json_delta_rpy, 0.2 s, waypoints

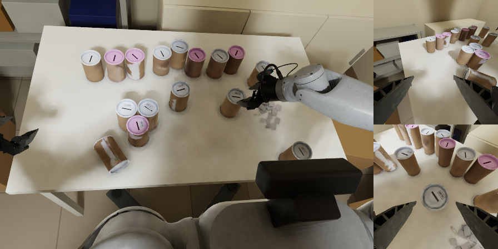R 487 -175 134, 41 41 -81, 71 -71 0, 81. L 351 508 178, 71 -39 -58, -48 -88 1, 83. Camera 2 179 856, 45 -16 -88, -9 -99 14

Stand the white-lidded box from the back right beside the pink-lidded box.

{"right": {"position": {"x": 11.3, "y": 15.1, "z": -62.0}, "rotation": {"roll": -0.2, "pitch": 0.4, "yaw": 0.3}, "grip": 1.00}}
